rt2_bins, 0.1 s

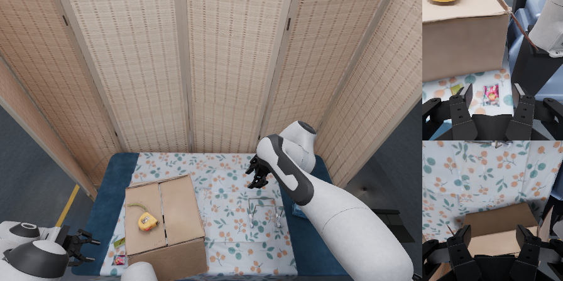R 438 -97 370, -2 42 -91, -100 -3 0, 60. L 204 547 153, 1 -77 -64, -100 -3 3, 54. Camera -50 63 1132, 68 0 -74, 2 -100 1

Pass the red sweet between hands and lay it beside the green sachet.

0 128 128 128 128 128 128 74 128 128 128 128 128 128 94
